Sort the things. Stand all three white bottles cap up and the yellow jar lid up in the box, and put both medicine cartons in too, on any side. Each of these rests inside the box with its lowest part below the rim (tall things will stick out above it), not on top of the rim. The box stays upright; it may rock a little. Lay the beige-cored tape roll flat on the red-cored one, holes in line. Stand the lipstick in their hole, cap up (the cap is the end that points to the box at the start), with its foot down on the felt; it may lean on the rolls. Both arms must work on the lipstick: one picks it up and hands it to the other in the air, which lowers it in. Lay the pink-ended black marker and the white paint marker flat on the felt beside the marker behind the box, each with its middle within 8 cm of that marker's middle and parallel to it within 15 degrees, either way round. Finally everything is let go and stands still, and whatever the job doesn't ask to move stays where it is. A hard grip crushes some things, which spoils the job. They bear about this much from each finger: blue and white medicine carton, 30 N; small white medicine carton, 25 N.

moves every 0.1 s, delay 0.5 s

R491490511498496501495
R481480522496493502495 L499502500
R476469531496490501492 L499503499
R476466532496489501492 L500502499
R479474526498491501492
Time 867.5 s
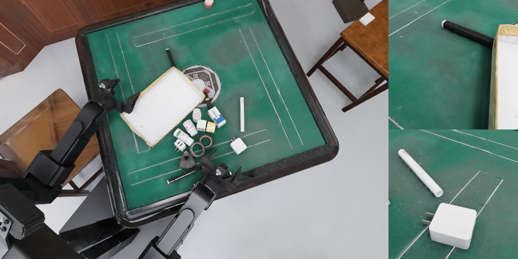C575 R532707282557535574579500439099e467705180 L439706351554536576582497442099e360705259

R477482525497491502492
R473488527493490504492
R477486527496491503492
R477486528497491502492
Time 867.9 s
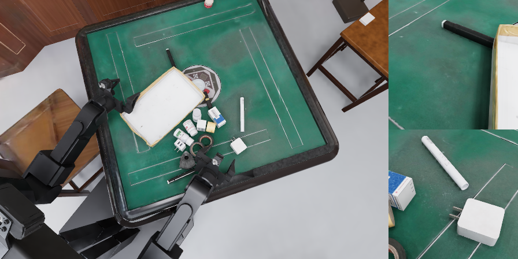C575 R524703289546548575586498449087e471706186 L439706351554536576582497442099e360705259

R473494527493490504492
R475493527495491504492
R478498528496491503492e513495525
R479505525494491503492e514494521
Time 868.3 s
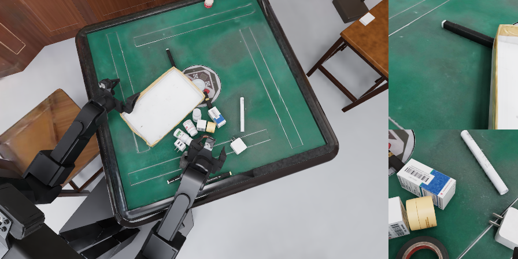C575 R517700297536556574591497458077e475705193 L439706351554536576582497442099e360705259

R482507522493492503492
R489504516496495502493
R492504514498496501500
R491506514499496502500e508496508
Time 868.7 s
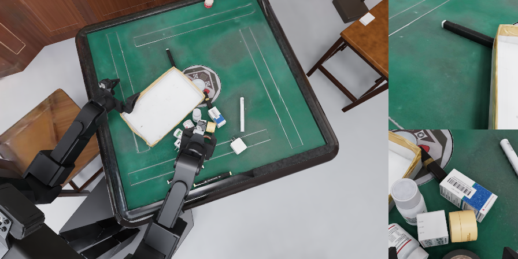C575 R508697306525563573595498469064e478705203 L439706351554536576582497442099e360705259

R493506513499497502500e510496508
R496505510
R500505506
R502506505
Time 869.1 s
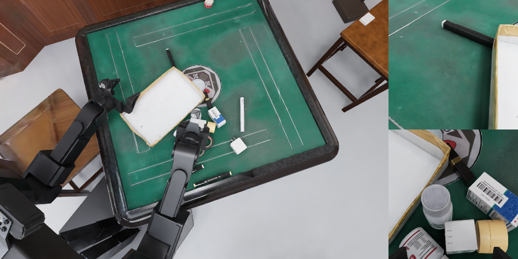C575 R503699312518569570597499477052e482703209 L439706351554536576582497442099e360705259

R503506505
R504506504498500499500e510496502
R503506503e511496501
R503503502
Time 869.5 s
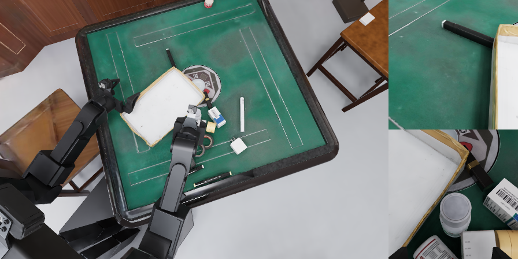C575 R500701316514570570598501480052e483702212 L439706351554536576582497442099e360705259

R503502501
R502501501
R502500501
hold
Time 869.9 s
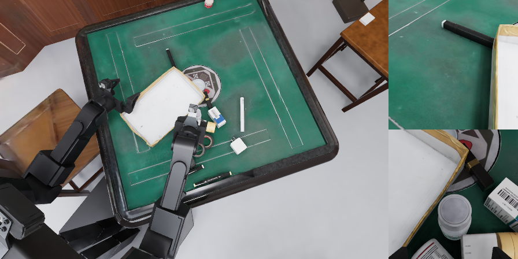C575 R501703317514570570598501479052e484702212 L439706351554536576582497442099e360705259

R502500501
R502501500
hold
hold
hold
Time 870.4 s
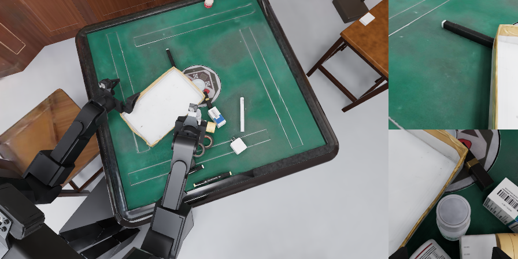C575 R501704318514570569598500480052e485701212 L439706351554536576582497442099e360705259

hold
R502506506 L501499495503502505495
R503513512 L502498489507505510495
R503518515 L504497486509507511492
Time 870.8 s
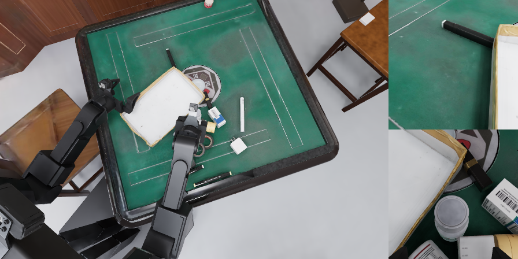C575 R501704318514571569598500480052e486701212 L439706351554536576582497442099e360705260

R502519516 L500498489510507513492
R500517516 L500498491510507514492
R498515516 L501496491510507513492
R495510513 L501497490510507513492
R494507510e502497507 L501498489510507514492
R494503508e503498505 L502497490510507513492
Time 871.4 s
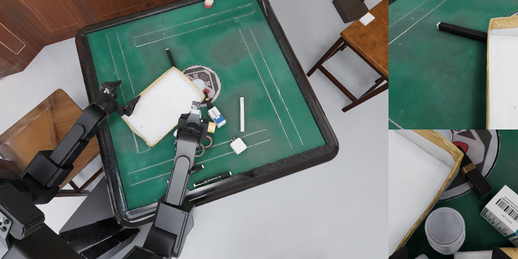C575 R504708322515570570598500479052e488700214 L440706348554536576578514438090e358705260

R496501506 L502495491510507512492
R499500502 L502494492510507513492
R498500501 L503492494512507513492
R498499501501500500495 L504491494512507512492
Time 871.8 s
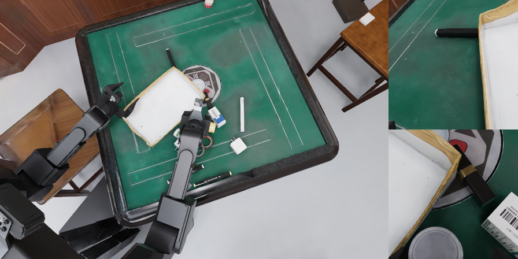C575 R505714326515571569598500479052e489699217 L441704345554535577567538436077e353703264

R498499501501500500495 L503494493510507513492
R498500501500500500492 L503494492510507513492
R498500501500500500492 L503491494512507512493
R498500501500500500492 L504490494512507512500
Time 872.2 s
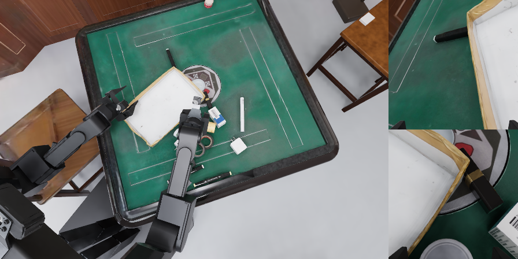C575 R504715328515571569598500480052e489699218 L442703341554534577549562439062e349701269

R498500500500500500492e505498499 L504491494511507512500
R499500500500500500492e506498499 L505490494511508512500
R500499500500499499492 L504490495512507512500
R505493500501500500492 L503490495512507512500
